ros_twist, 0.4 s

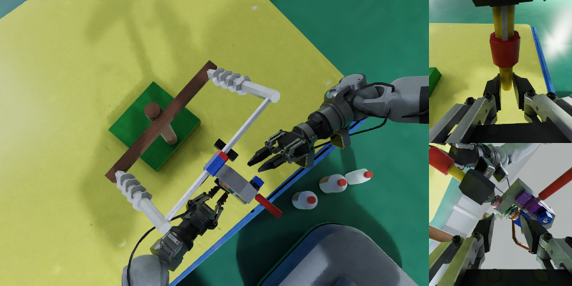R 465 -33 268, 17 97 17, -62 -3 78, 40. L 478 39 102, 10 -89 -44, -99 -14 4, 16. Camera 463 91 957, 14 -13 -98, -67 -74 0

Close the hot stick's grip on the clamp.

right_twist: {linear: {x: 0.029, y: -0.020, z: 0.056}, angular: {x: 0.27, y: 0.57, z: -0.10}}
right_gripper: {position: 0.040}
left_twist: {linear: {x: 0.000, y: 0.000, z: 0.000}, angular: {x: 0.00, y: 0.00, z: 0.00}}
left_gripper: {position: 0.000}
